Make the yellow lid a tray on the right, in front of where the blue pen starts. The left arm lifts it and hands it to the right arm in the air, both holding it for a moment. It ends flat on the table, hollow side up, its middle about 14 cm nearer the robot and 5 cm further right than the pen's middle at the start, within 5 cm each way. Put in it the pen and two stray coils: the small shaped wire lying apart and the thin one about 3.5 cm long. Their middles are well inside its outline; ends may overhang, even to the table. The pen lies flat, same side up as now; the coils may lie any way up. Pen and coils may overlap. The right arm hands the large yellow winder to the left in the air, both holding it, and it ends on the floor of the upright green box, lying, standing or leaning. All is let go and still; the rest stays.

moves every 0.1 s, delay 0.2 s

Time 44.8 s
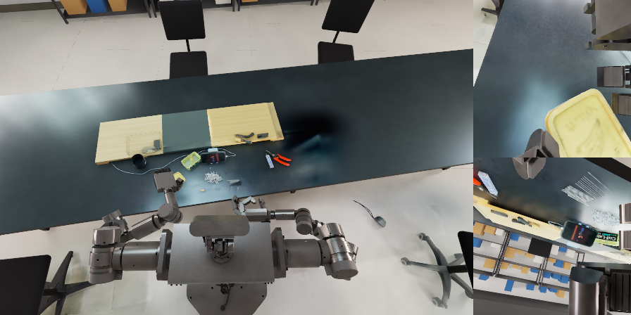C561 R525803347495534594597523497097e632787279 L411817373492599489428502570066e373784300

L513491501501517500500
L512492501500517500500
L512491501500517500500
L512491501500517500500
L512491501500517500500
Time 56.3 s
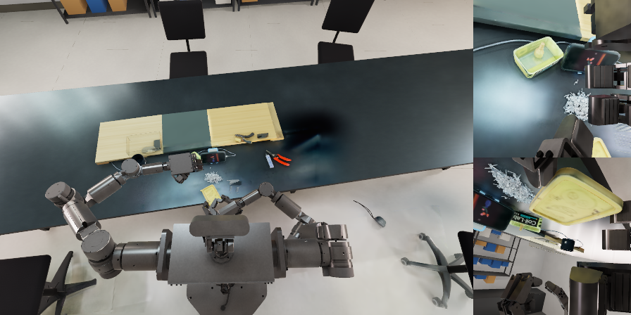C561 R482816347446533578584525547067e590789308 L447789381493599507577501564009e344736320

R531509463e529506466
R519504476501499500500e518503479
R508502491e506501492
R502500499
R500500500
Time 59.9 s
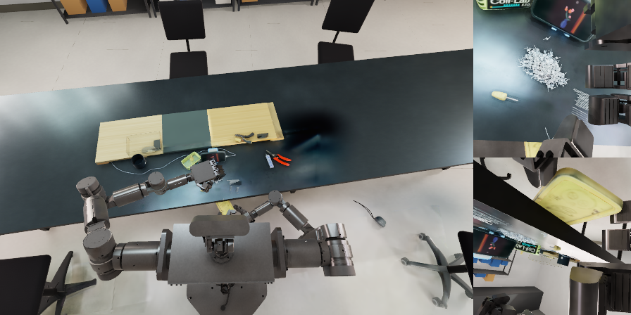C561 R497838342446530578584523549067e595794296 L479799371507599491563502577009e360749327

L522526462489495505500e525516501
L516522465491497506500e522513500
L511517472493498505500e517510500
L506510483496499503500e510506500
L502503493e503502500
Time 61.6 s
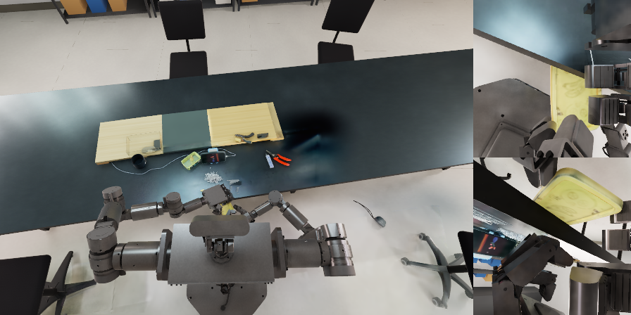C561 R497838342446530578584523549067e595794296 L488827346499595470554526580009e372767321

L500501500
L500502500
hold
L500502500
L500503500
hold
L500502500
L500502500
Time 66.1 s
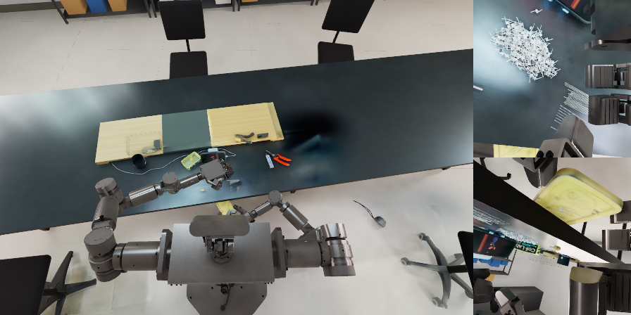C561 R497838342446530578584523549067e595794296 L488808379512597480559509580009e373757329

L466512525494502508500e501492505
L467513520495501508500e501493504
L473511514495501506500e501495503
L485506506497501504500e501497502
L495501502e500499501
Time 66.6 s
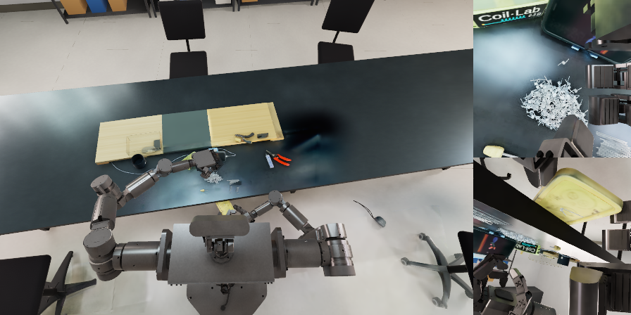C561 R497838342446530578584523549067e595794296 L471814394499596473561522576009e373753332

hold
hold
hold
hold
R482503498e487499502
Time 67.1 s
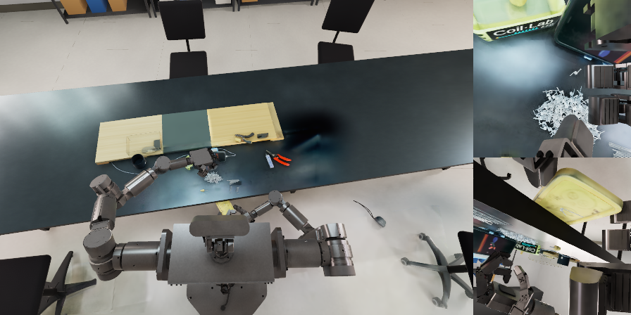C561 R497838342446530578584523549067e593794296 L467815395496596471561525575009e373752332

R441505492499501500500e458496506
R411499486e438491509
R425492488502499501500e448488508
R467494495e476493504
R493498500
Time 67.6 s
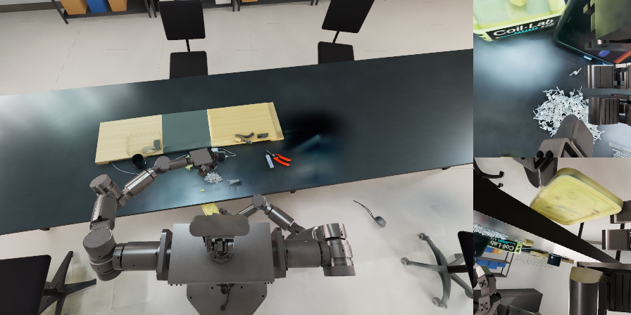C561 R472839337446531578584524549067e579792297 L467815395496596471561525575009e373752332

hold
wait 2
L499507501e502506498
L495523503e509517494
L493535501e513524491
L496528498e510519492
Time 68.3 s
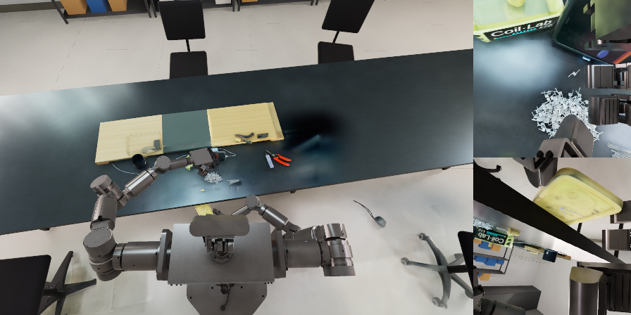C561 R467838336445530578583524550067e573791298 L467817397497596472561524576009e374753332

L499513497e505509496
L500503499
hold
hold
hold
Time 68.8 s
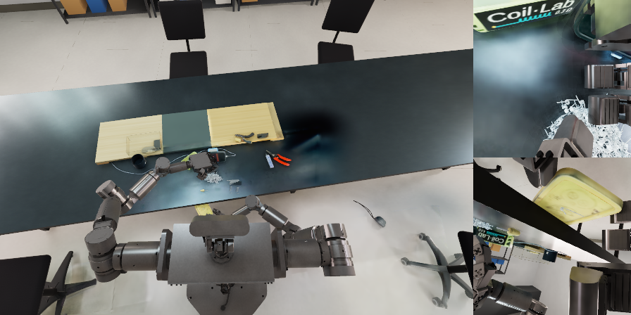C561 R467838336445530578583524550067e573791298 L465827396496596471561525575009e378760329

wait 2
L500502500
hold
L500502500
L500502500
hold
L500502500
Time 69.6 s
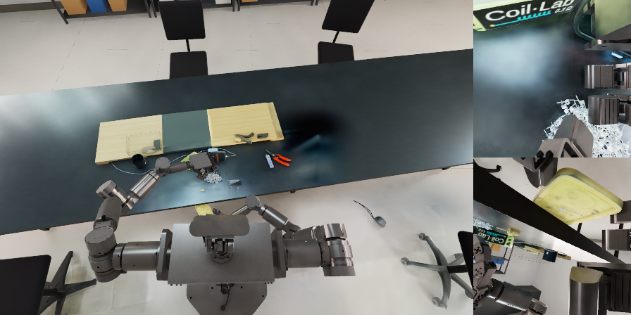C561 R467838336445530578583524550067e573791298 L465827396496596471561525575009e378760329

L500502500
hold
L500502500
L500503500
hold
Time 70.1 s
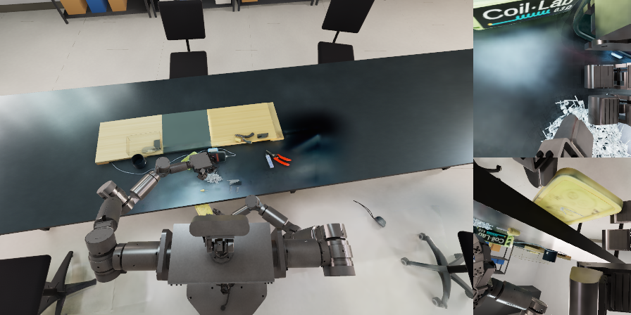C561 R467838336445530578583524550067e573791298 L465827396497596471561525576009e379761329

hold
L500500500
L500499500
L500498500
hold
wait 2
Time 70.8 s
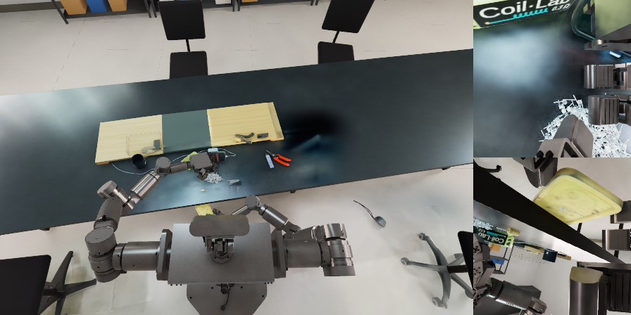C561 R467838336445530578583524550067e573791298 L466827396497596471561525575009e379761329

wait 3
L494500499
L488500497
L486502497
L486503496
L486501496
L485501497
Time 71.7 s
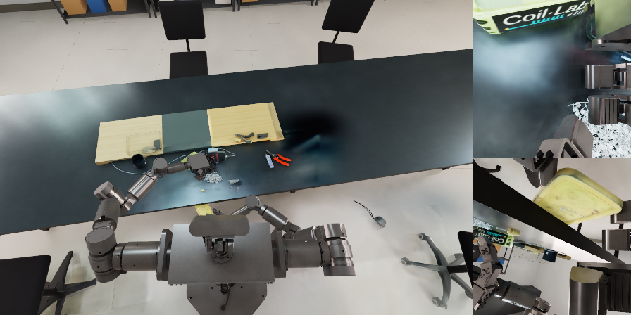C561 R467838336445530578583524550067e573791298 L461827395497596471561525576009e375761328

L490501498
L490501497
L488500496
L491501497
L493502494
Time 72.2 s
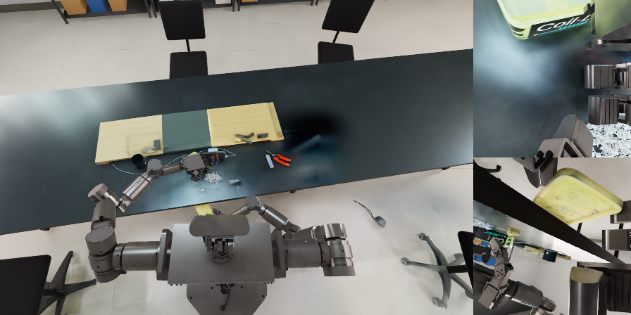C561 R467838336445530578583524550067e573791298 L455827393498596471561524576009e369761326

L493500490
L490501489
L491501490
L491501489
L491500488
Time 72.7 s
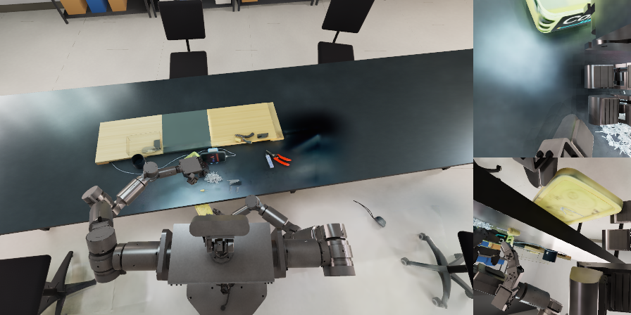C561 R467838336445530578583524550067e573791298 L452827389497596472562524575009e363761323

L492500490
L493501490
L495500488
L494501486
L494501487
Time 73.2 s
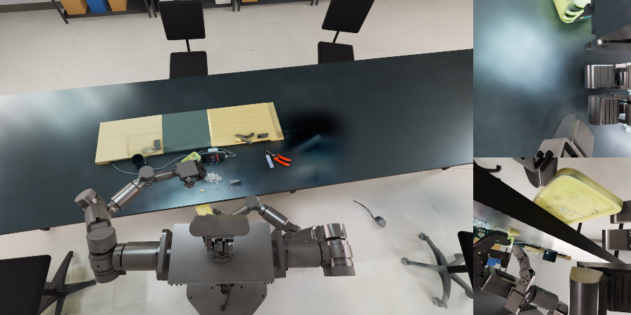C561 R467838336445530578583524550067e573791298 L448827383497596472561524575009e357760319

L494501487
L495500489
L495500488
L495501487
L495501487
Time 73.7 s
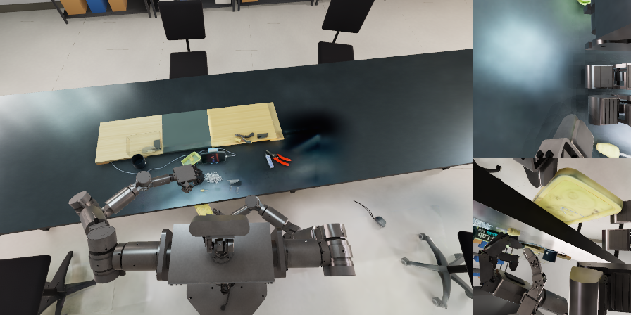C561 R467838336445530578583524550067e573791298 L445827376497596472561524575009e352760315

L495500487
L495501486
L495501486
L496500491
L498500491
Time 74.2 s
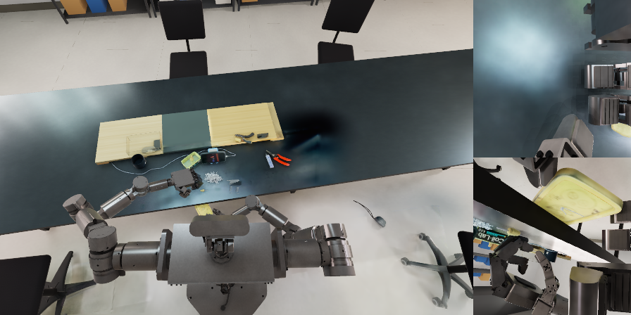C561 R467838336445530578583524550067e573791298 L443827369497596472561524575009e347759311

L500500487
L500500486
L499501486
L499501486
L499502489
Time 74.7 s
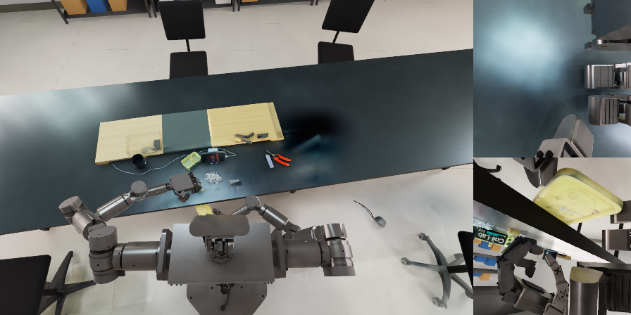C561 R467838336445530578583524550067e573791298 L442827363497596472561524575009e344758308

L502502489
L505501488
L506500487
L506500487
L506500488
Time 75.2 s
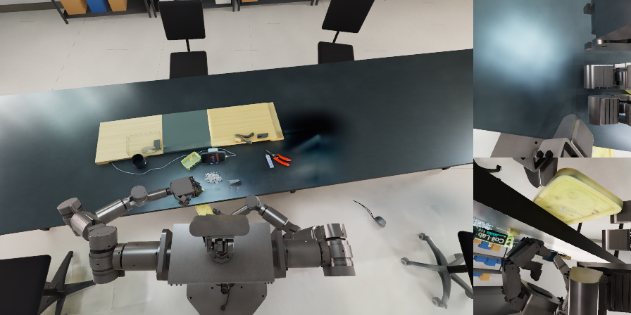C561 R467838336445530578583524550067e573791298 L444827358497596472561524576009e342757306

L506500488
L509500491
L512500494
L513499495
L514499495
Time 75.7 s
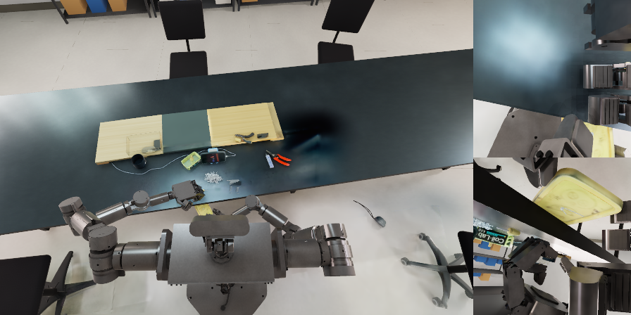C561 R467838336445530578583524550067e573791298 L447828352497596472560524576008e342756307

L514500496
L513500497
L509500497
L509500496
L512500495
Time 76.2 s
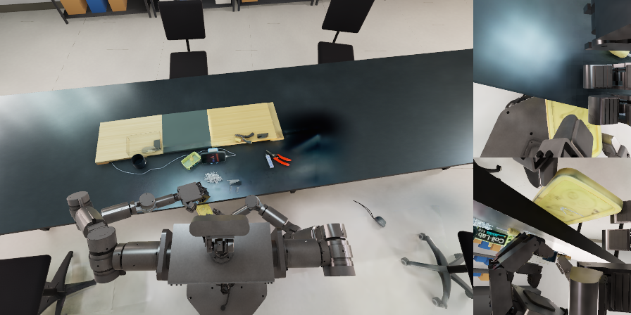C561 R467838336445530578583524550067e573791298 L454828350496596472561524576008e346756312

L513499495
L509499497
L504500493
L502500488
L502501486
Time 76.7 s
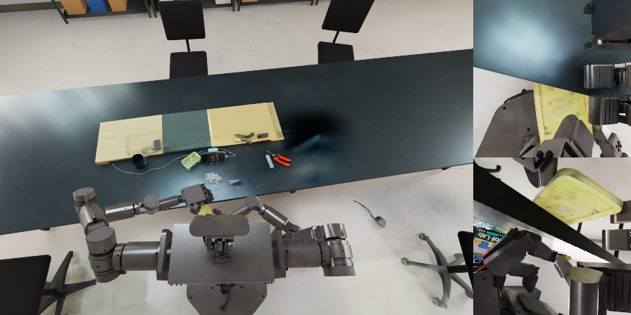C561 R467838336445530578583524550067e573791298 L460827347496596472561524575009e349755316

L502501485
L502500485
L502500487
L501493492
L501486497
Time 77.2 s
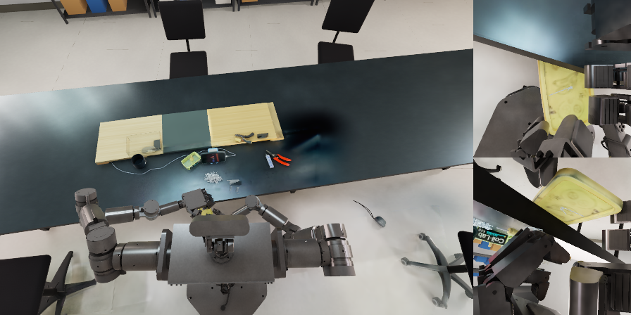C561 R467838336445530578583524550067e573791298 L461828340496596472561524575009e349755315

L494474501
L488464501
L472466503
L460471506e464469473
L455474507
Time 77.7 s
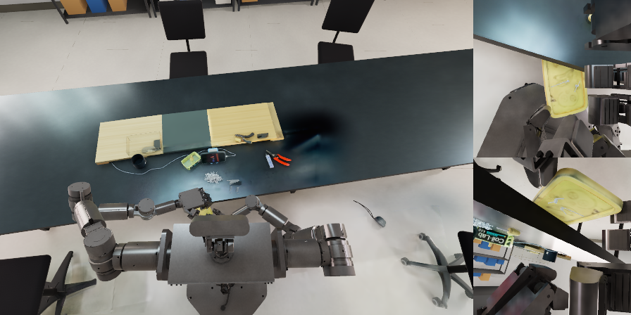C561 R467838336445530578583524550067e573791298 L457815338497596471562525575009e344744317

L457474505
L456473507
L456473507
L474485504
L493498501e496502490
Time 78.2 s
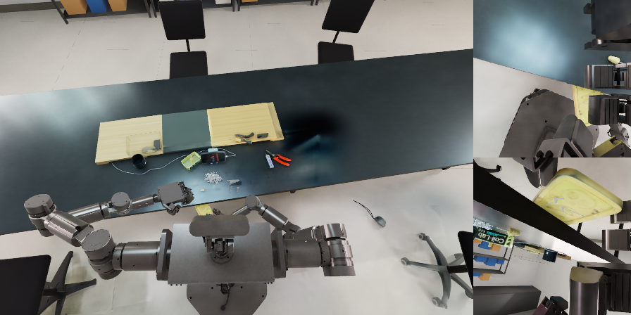C561 R467838336445530578583524550067e573791298 L434802340496596471561525575009e329730300

Le499505496
L499502501
L500500500
hold
hold
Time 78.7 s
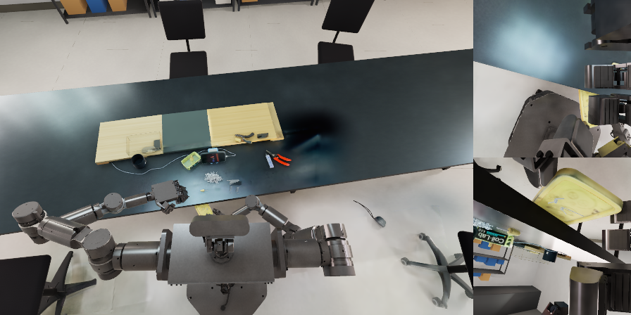C561 R467838336445530578583524550067e573791298 L430799341496596471561525575009e326728294

hold
hold
hold
hold
hold
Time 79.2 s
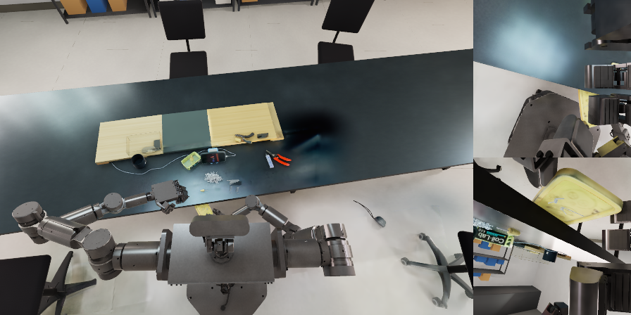C561 R467838336445530578583524550067e574791297 L430799341496596471561525575009e326727294

R501501492e503504493
R505503474e510511476
R507502459e515514463
R505500465e513511469
R502499484e506504486
R500499497
hold
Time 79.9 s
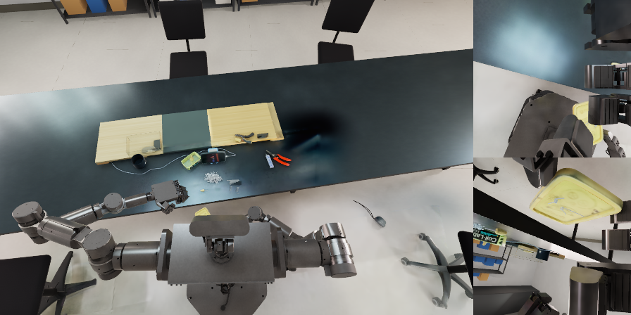C561 R469838323445530578583524550067e578795287 L430799341496596471561525575009e326727294

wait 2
R500490500
R500480500
R500468500
R500459499
R515463510500507500500
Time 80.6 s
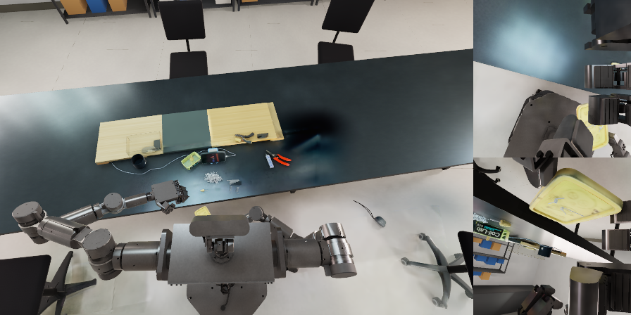C561 R469832323446530578584524549066e580796285 L430799341496596471561525575009e326728294

R531470521500515500500
R536474523501517500500e510504466
R536473523501517500500e503502467
R536473524500517500500
R534473524501517500500
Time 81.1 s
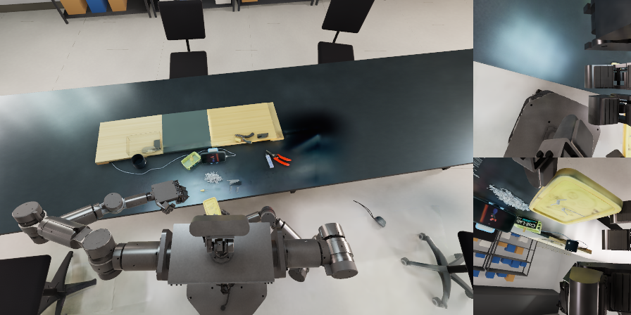C561 R481814331463530588592524531066e585797275 L430799341496596471561525575009e326728294

R535474523501517500500
R536473523500517500500
R520486514500510500500e488497488
R504497503e492498495
hold
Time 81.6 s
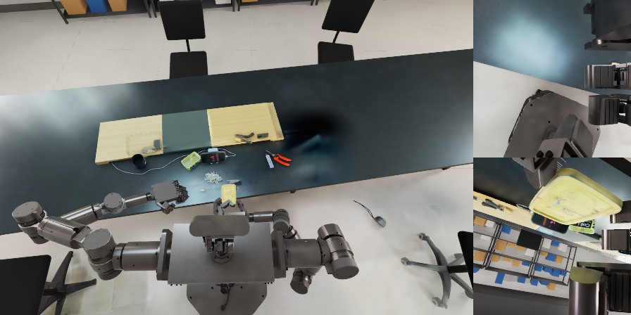C561 R499800344491530595597524502066e584797264 L430799341496596471561525575009e326728294

hold
hold
R500501500e502501502
R500504498500498500500e507501503
R501508495499497501500e514502504
R504513494498497501500e522502505
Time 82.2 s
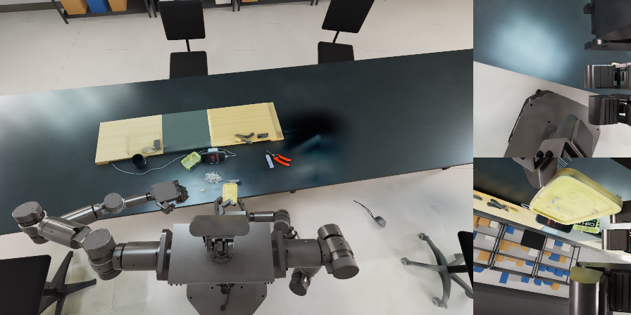C561 R499800344492530595597524501067e584797263 L430799341496596471561525575009e326728294

R507516494498497501500e529502507
R510518496498497502500e534501509
R516521498496498502500e539499511
R523523503495499501500e542497513
R529524508495501501500e544493514
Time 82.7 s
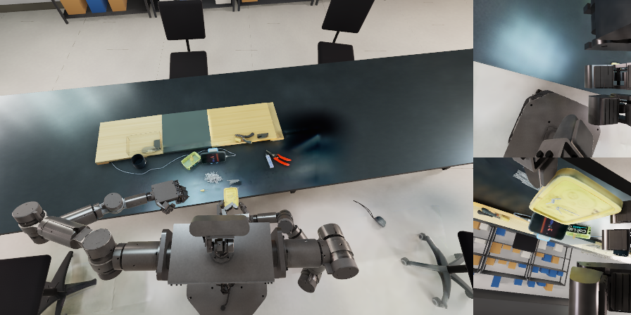C561 R503808341485533593596527505067e597797266 L430799341496596471561525575009e326728294

R536523514495504501500e546490515
R543521521495506500500e547486516
R549518528495509499500e545483517
R552514532495511499500e542480516
R557510536496512498500e541477516
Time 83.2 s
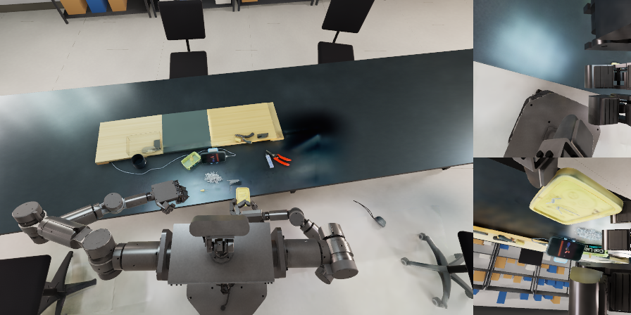C561 R521819349491541591596529497067e620792274 L430799341496596471561525575009e326728294

R559506539498513498500e537476515
R556502538499513498500e531476514
R555498537499513497500e528476513
R549495534500512497500e523479511
R540495527500510498500e517482508
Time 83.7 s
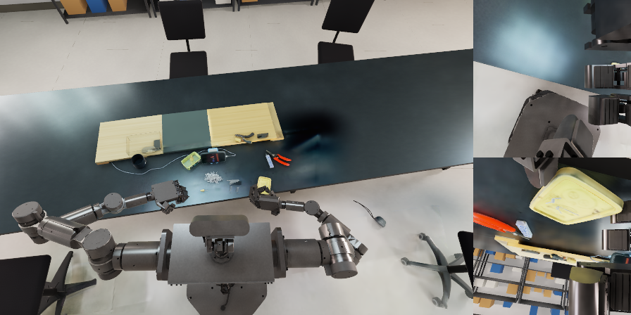C561 R550823369513546588593525474066e639781282 L430799341496596471561525575009e326728294

R531495520500507499500e513486506
R518496512500504499500e507492503
R507499504e503497501
R502500501
hold
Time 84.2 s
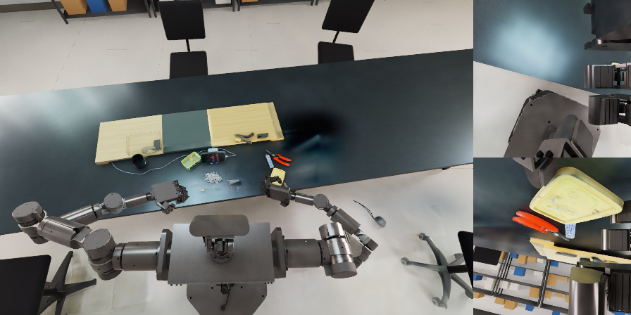C561 R566821380526545585589522461066e646774285 L430799341496596471561525575009e326728294

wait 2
R500501500
R500502500499500501500
R500502501498500501500
R500503501498500501500
R500502500498500501500
R500502500
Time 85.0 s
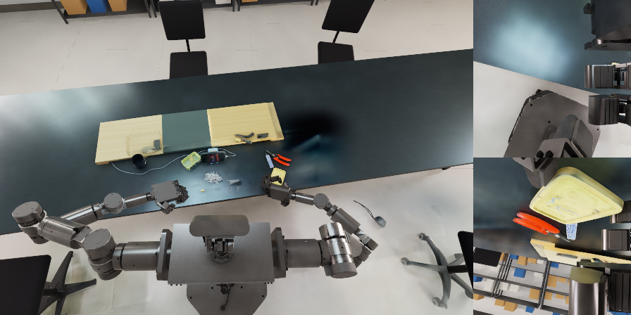C561 R566821380526546585589522461066e646774286 L430799341496596471561525575009e326728294

R500502501498500501500
R500503500
R500502500498500500500
R500503500497500501500
R501502501
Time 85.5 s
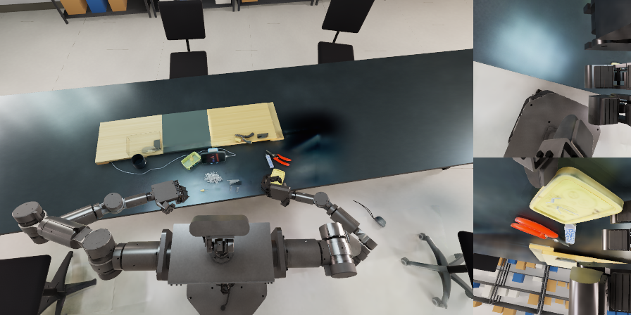C561 R566822380525550583589522460066e646774287 L430799341496596471561525575009e326728294

R500502500498500501500
R500502500497500501500
R500502501497500501500
R500503501497500501500
R500503500
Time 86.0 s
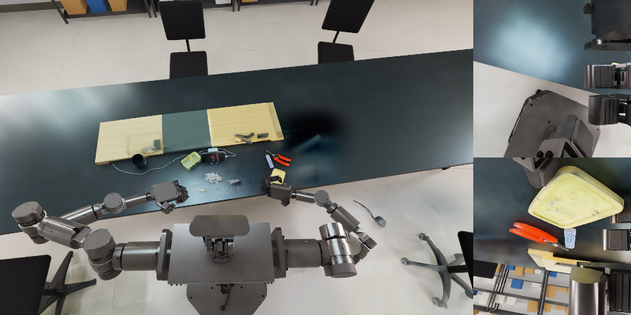C561 R566824380524554581589522459066e645774288 L430799341496596471561525575009e326728294

R500502500498500501500
R500502500497500501500
R500502501
R500502501498500501500
R500502500
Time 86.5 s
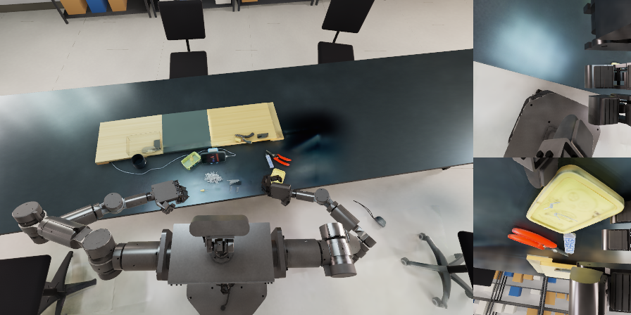C561 R567825381523558578588521458066e645774289 L430799341496596471561525575009e326728294

R500500500
R500500500
hold
hold
R500500500500500500529
R500500500500500500529
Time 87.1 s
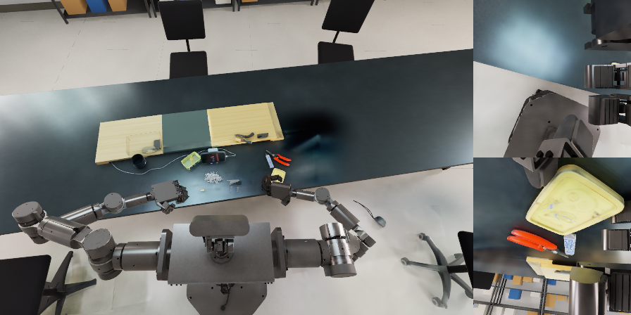C561 R567825381523559577588522457066e645774290 L430799341496596471561525575009e326728294

R500501500500500500514
hold
hold
hold
R501493500
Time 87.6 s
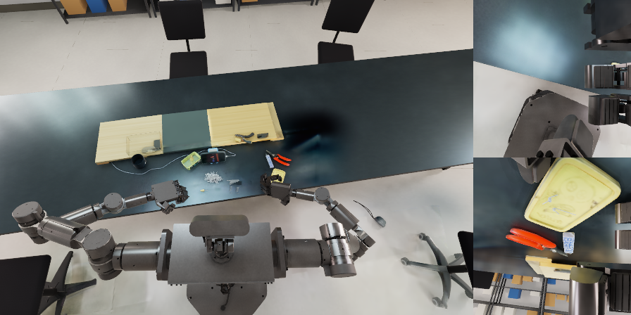C561 R566824381522559577588522458086e645774290 L430799341496596471561525575009e326728294

R501485500
R500475496
R500467493
R501481495
R501495499
hold
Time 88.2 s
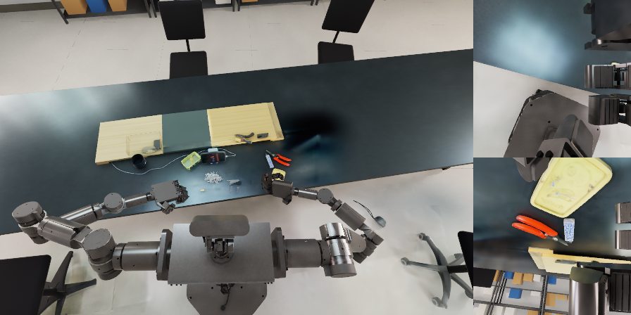C561 R566814379523560577588522457088e650768291 L430799341496596471561525575009e326728294

hold
hold
R499492506499507504460
R498483512498514508460
R498480513499516509518
R498480513499516509500
